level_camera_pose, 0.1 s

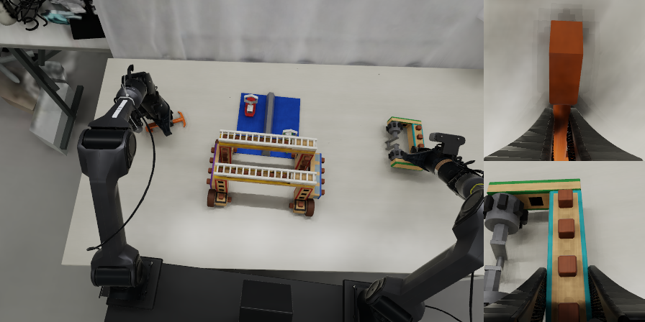R 549 895 421, 1 70 71, 99 8 -10, 31. L -218 934 535, 17 98 6, -38 1 93, 11. Camera 950, 2 92 39, 100 -2 0
R637724355501570571599508490031 L445733384517598506462501593011

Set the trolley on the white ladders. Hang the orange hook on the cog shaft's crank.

R637724355501570571599508490000 L445730384516598507463499593000
